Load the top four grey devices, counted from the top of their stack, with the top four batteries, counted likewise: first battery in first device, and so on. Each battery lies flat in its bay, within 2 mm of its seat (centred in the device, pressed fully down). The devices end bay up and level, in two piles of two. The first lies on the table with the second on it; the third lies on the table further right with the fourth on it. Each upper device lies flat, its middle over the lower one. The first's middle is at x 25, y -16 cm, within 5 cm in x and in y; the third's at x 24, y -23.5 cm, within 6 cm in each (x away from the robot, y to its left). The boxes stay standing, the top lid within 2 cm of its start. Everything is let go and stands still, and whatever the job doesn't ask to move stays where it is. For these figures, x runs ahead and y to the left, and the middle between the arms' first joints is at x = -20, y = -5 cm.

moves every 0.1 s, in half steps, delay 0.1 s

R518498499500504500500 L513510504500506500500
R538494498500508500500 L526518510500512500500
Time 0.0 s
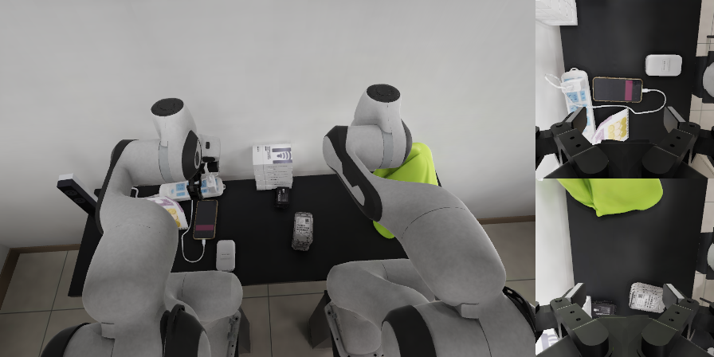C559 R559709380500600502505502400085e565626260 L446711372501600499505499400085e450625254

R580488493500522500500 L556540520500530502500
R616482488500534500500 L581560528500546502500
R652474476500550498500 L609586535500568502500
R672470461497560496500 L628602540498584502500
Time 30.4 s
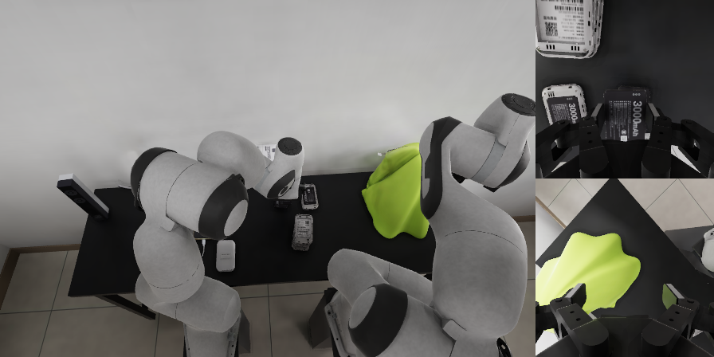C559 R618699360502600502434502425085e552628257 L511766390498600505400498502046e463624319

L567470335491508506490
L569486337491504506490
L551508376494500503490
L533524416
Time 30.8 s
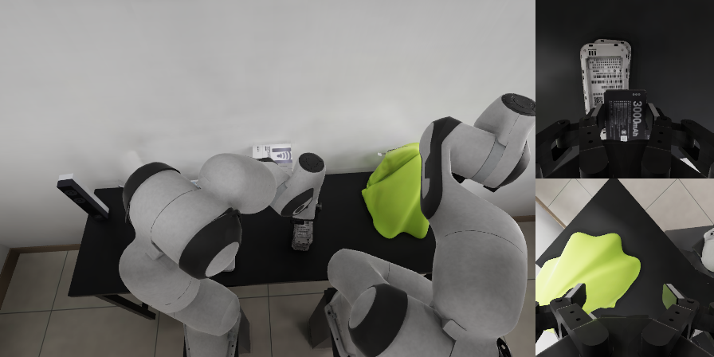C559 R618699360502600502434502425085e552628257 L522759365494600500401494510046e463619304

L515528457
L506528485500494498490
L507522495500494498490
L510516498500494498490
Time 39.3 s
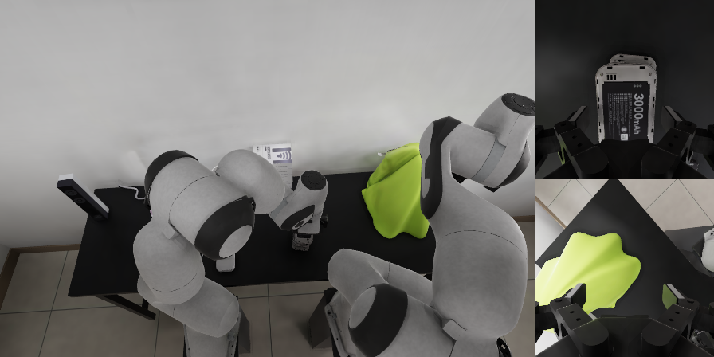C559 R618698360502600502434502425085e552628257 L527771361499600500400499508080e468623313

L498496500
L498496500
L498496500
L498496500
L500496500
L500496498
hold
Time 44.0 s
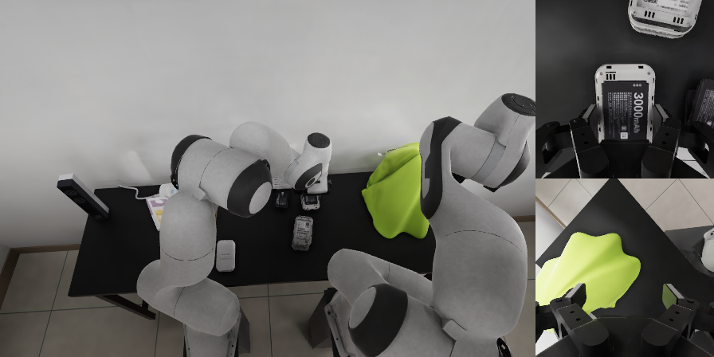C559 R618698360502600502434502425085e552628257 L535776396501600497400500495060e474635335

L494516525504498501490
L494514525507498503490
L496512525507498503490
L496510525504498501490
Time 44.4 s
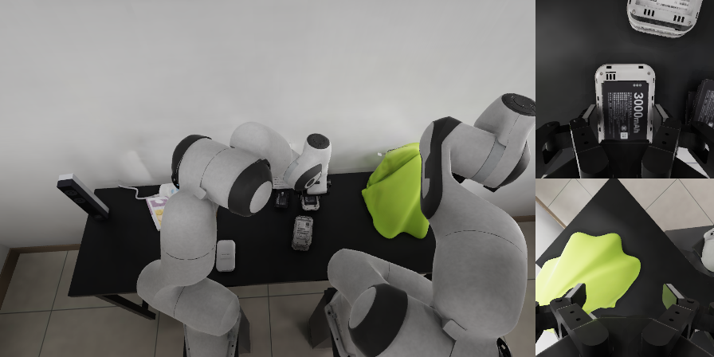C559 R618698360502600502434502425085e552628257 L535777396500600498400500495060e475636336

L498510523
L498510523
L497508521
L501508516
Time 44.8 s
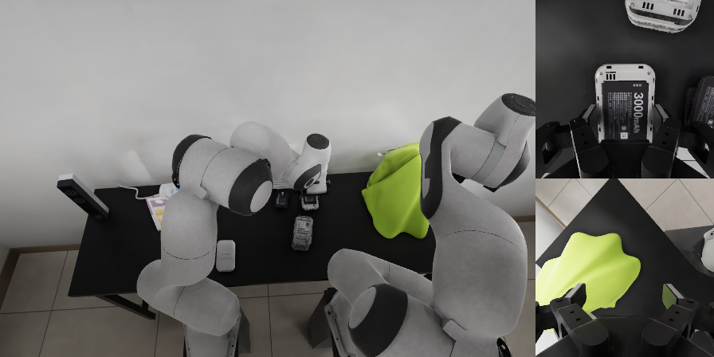C559 R618698360502600502434502425085e552628257 L534777397500600498400500495060e475636336

L502504510
L501502504
hold
hold
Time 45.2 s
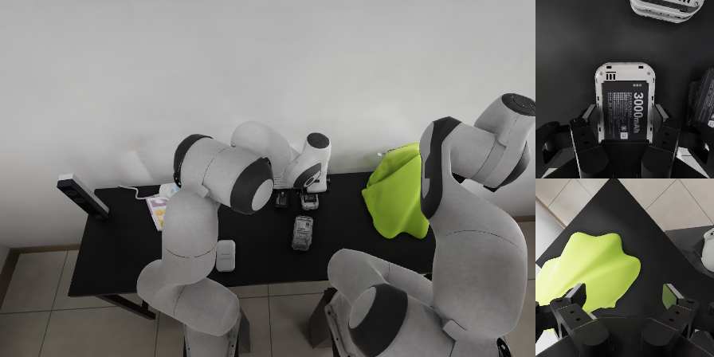C559 R618698360502600502434502425085e552628257 L535778400500600500400500494060e475637337

L497502496
L497502496
L497502496
L497502496
L497502496
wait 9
L499488496500500500520
L503476495500500500520
L491454479502502502520
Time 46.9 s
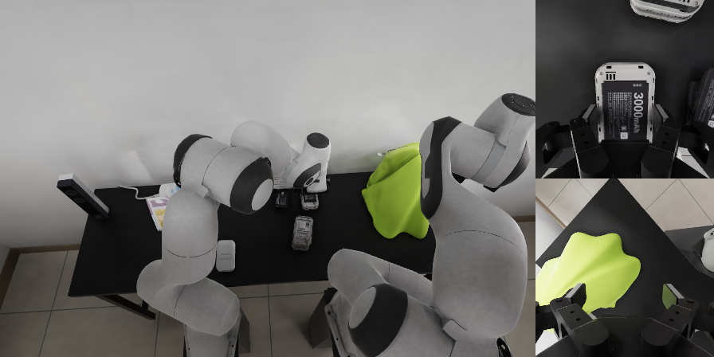C559 R618698360502600502434502425085e552628257 L535778400500600499400500494062e475637337

L480430463502504502515
L438430439506512501500
L398434419510520500500
L358456446512526500500
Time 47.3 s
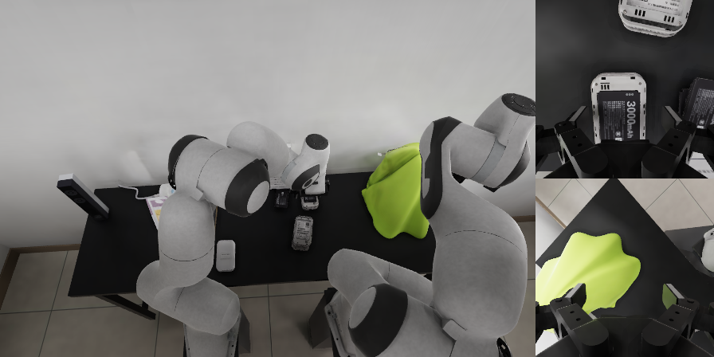C559 R618698360502600502434502425085e552628257 L533776396500600499400500495080e473635335

L333476480514530500500
L367504507514524498500
L412524522512518498500
L463526520508512499500
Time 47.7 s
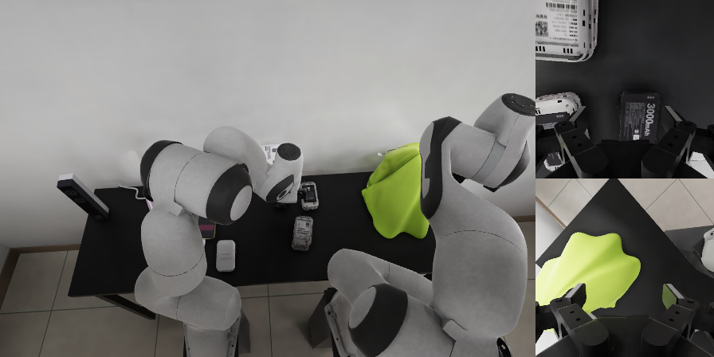C559 R618698360502600502434502425085e552628257 L510775391500600504400499507080e465627327

L498522514504508499500
L512510514504506499500
L515500516504506499500
L513492520
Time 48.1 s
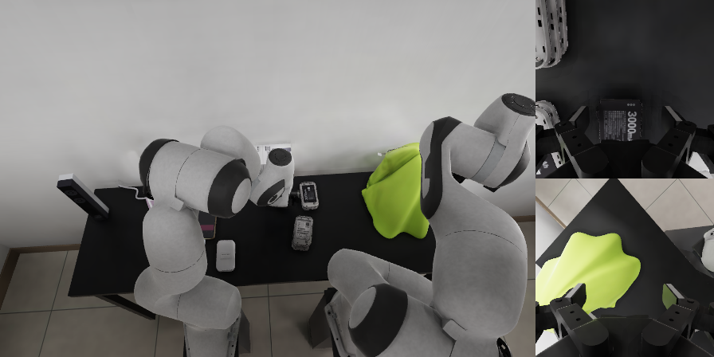C559 R618698360502600502434502425085e552628257 L506779390500600505401499510080e464629330

L512488522
L512488522
L512488522
L511490519
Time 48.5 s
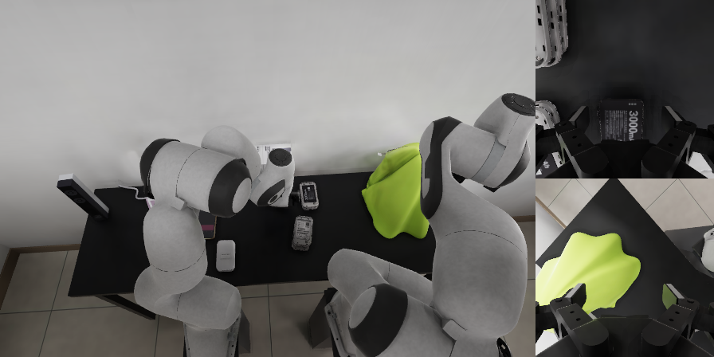C559 R618698360502600502434502425085e552628257 L506779391500600505401500511080e464629330

L506494511
L501498504
L498500500
hold
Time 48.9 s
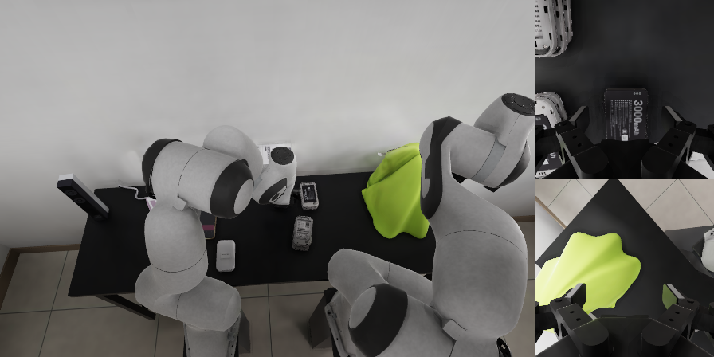C559 R618698360502600502434502425085e552628257 L508778393500600507401499512080e465629330

hold
hold
hold
L500500498498498500460
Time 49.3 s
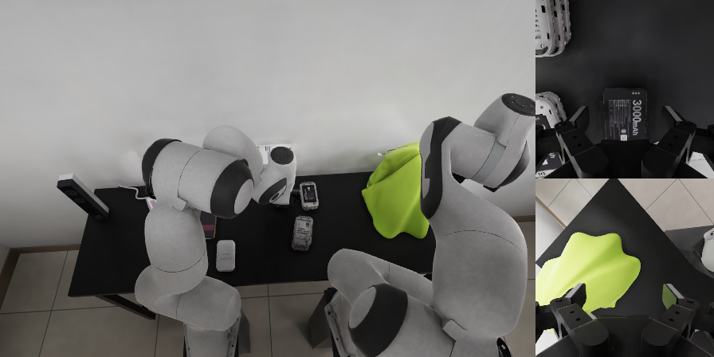C559 R618698360502600502434502425085e552628257 L507778393500600507401499512080e465629330

L500500498498498500460
L500500498498498500460
L500500498500498500460
L500500498500498498460
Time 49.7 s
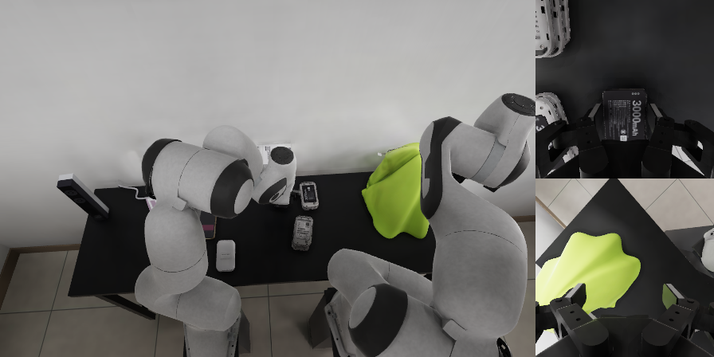C559 R618698360502600502434502425085e552628257 L507778393500600507401499512048e465629330

L500500498500498498460
L500500498500498498460
L500500498500498498460
hold
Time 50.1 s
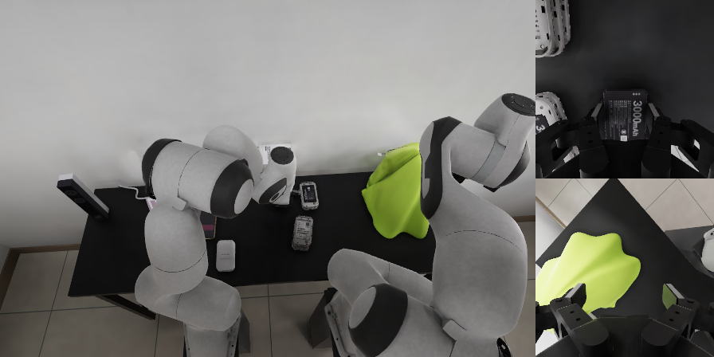C559 R618698360502600502434502425085e552628257 L507778393500600507401499512045e465629330

hold
hold
hold
hold
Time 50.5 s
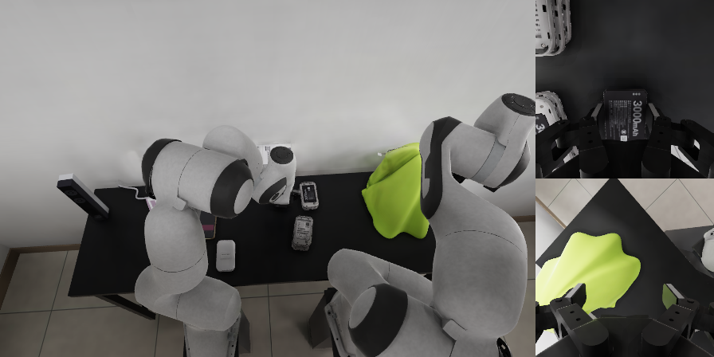C559 R618698360502600502434502425085e552628257 L507778393500600507401500511045e465629330

hold
L501490496
L501478494
L502450486498502502490
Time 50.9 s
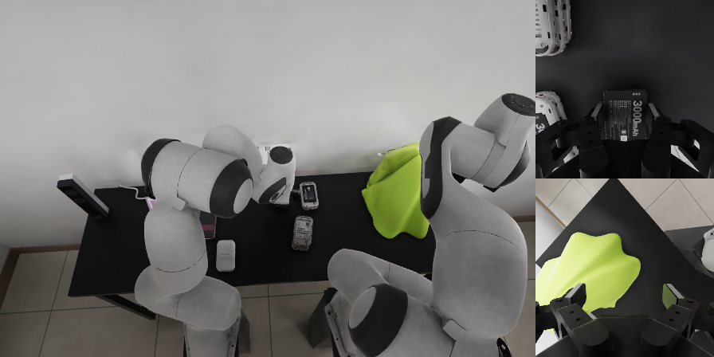C559 R618698360502600502434502425085e552628257 L507778393501600507401500511045e465629330

L501422478
L514404447497504507490
L525394417497504509490
L542418380496504511490
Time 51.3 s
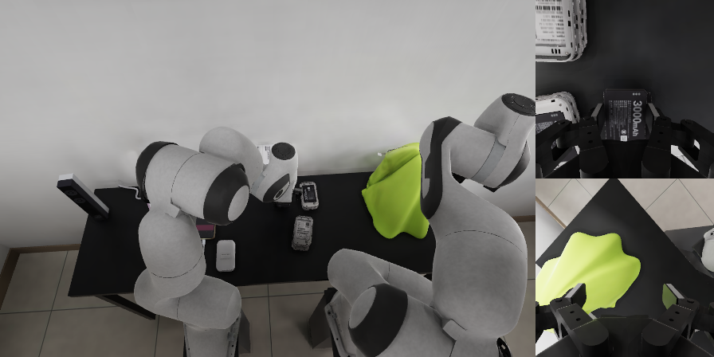C559 R618698360502600502434502425085e552628257 L510772390501600504401501511045e463626324

L554446358496506513490
L559472351496502513490
L562488353496500511490
L547500387495498509490
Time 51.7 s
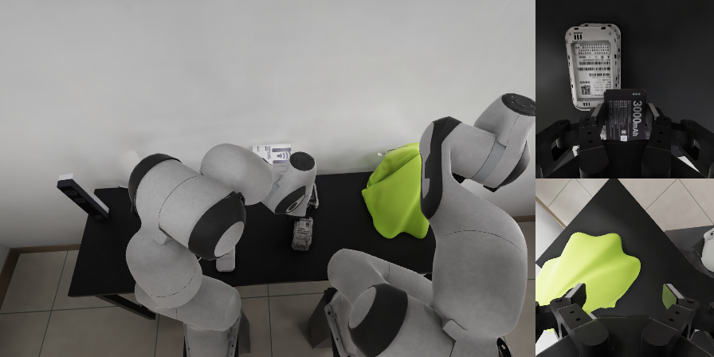C559 R618698360502600502434502425085e552628257 L520765370497600500401497516045e464621311

L530508422499496506490
L510508462501494506490
L500508486503494504490
L498506498503496504490
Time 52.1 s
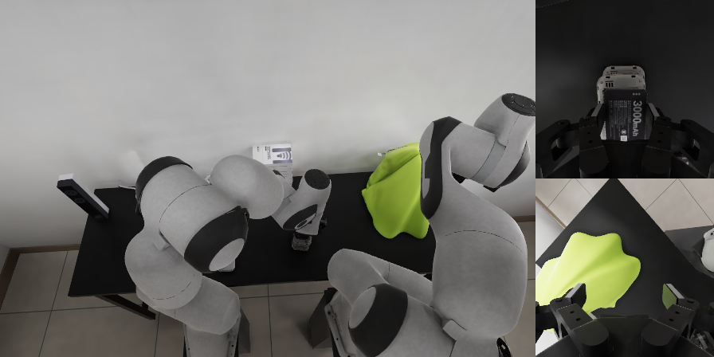C559 R618698360502600502434502425085e552628257 L525767358495600498402495517045e466621308

hold
L503502504
L503500504
L503500504505496503490
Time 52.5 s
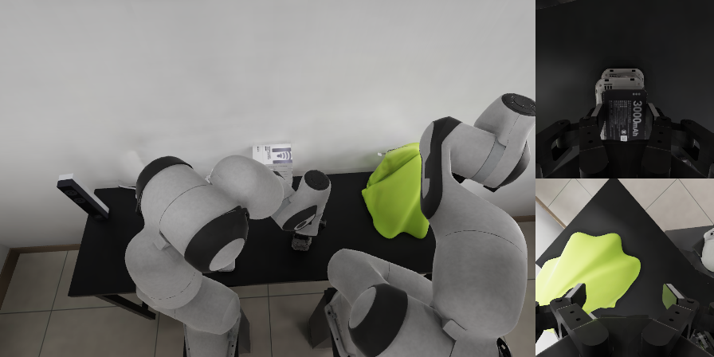C559 R618698360502600502434502425085e552628257 L524767357494600497402495517045e466621308

L503500504
L503500504
L503500504
L503500504
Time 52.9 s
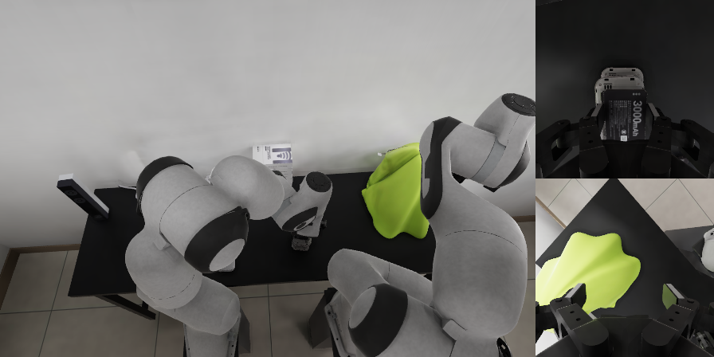C559 R618698360502600502434502425085e552628257 L524767357493600499401493515045e466621308

L503500504
L503500504
L504500501
hold
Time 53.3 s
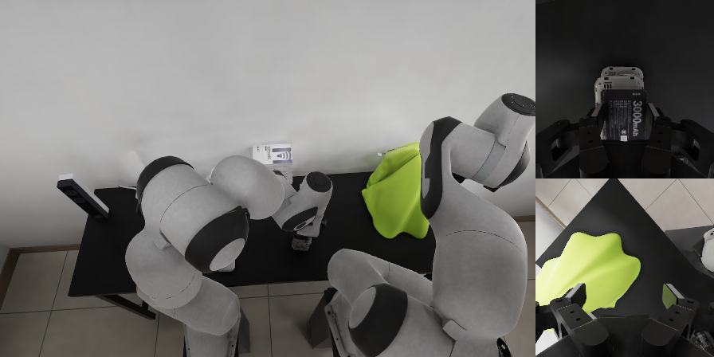C559 R618698360502600502434502425085e552628257 L525767357493600499401493515045e466621308

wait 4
L500500500
L500502500
L500504500
L500506500
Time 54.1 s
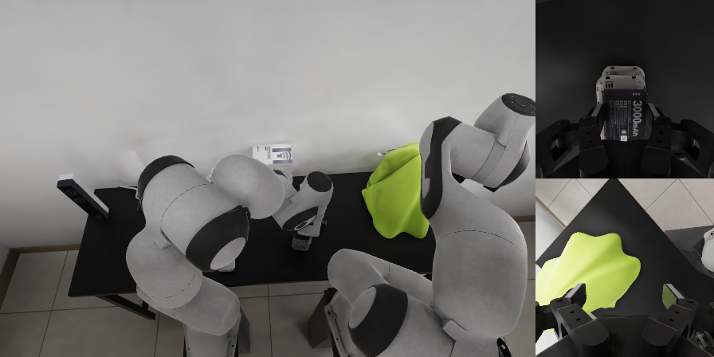C559 R618698360502600502434502425085e552628257 L525768358493600499401493515045e466621309

L500506500
L502508500
L502508500
L502508502
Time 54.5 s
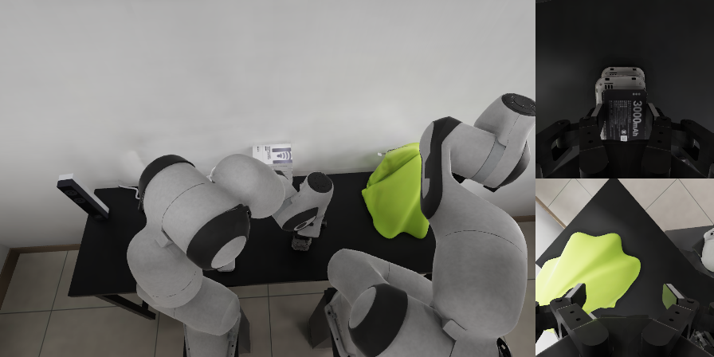C559 R618698360502600502434502425085e552628257 L525768357493600499401493515045e467621309

L502506502
L503504504
L503502504
L505502505
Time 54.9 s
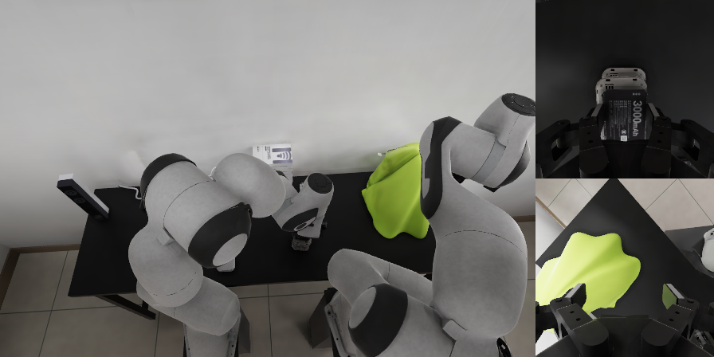C559 R618698360502600502434502425085e552628257 L525769357493600499401493515045e467622310

L505502505
L505502505
L503502506
L503502504
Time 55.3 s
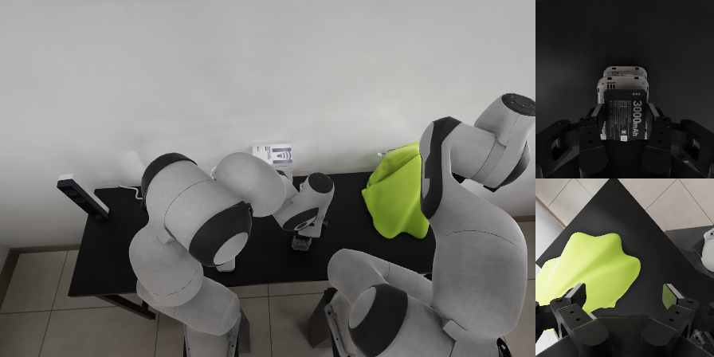C559 R618698360502600502434502425085e552628257 L526769358493600499401493515045e467622311

L503502504
L503502504
L505502503
L505502503
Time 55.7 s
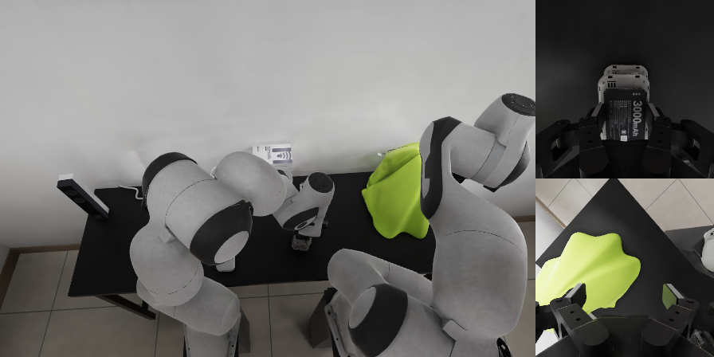C559 R618698360502600502434502425085e552628257 L526769358493600499401493515045e467622311

L505502503
L502504502
L502504502
L502504502
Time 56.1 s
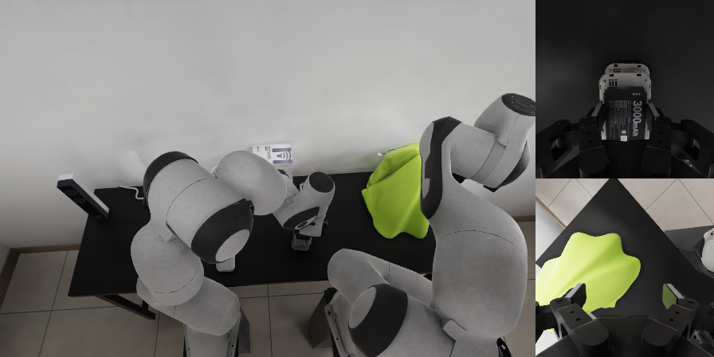C559 R618698360502600502434502425085e552628257 L526770358493600499401493515045e468622312

hold
hold
hold
hold
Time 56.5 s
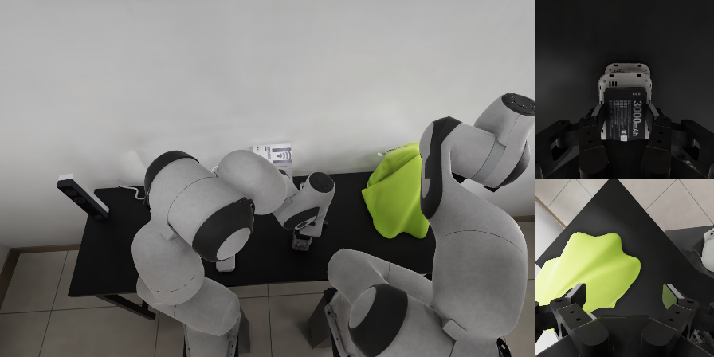C559 R618698360502600502434502425085e552628257 L527770359493600499401493515046e468622313

hold
L500500500500500498534
L500500500500500498534
L498500500500500500534
L498500498498500500528
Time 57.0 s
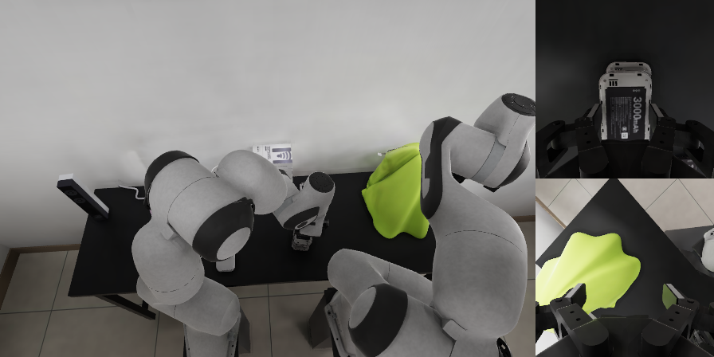C559 R618698360502600502434502425085e552628257 L527770359493600499401494515058e468622313

L498500498498500500516
L498500498498500500505
hold
hold
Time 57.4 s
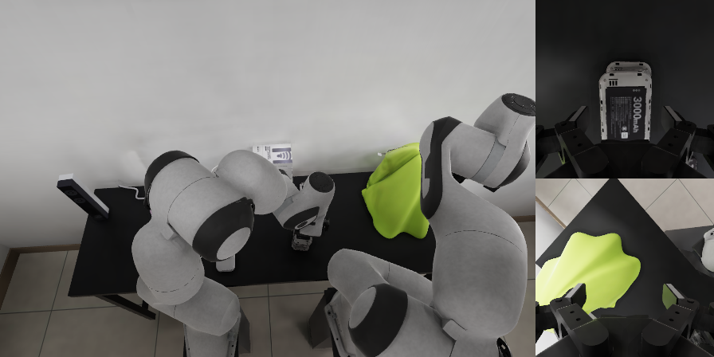C559 R618698360502600502434502425085e552628257 L527770359493600499401494515080e468622313

hold
hold
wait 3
L498504502500502498500
L499510506501502496500
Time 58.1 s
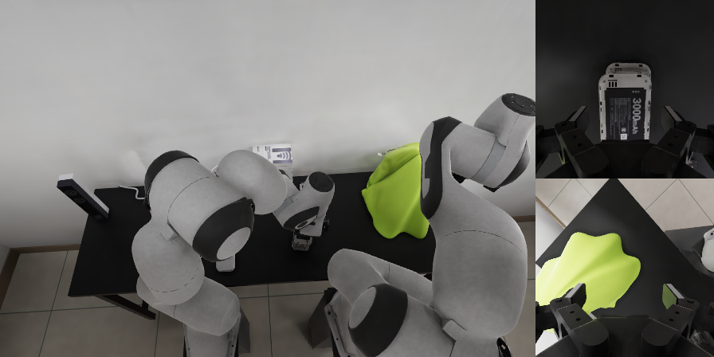C559 R618698360502600502434502425085e552628257 L527770359493600499401494514080e468623313

L500516510501500492500
L500520514502500489500
L498524514502500489500
L496524511502502489500
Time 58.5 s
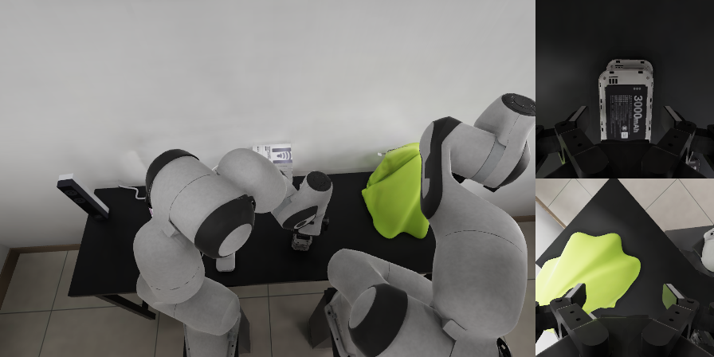C559 R618698360502600502434502425085e552628257 L527771360495600499401495514080e468623314

L497518507503502491500
L496510503503502495500
L498504500
hold
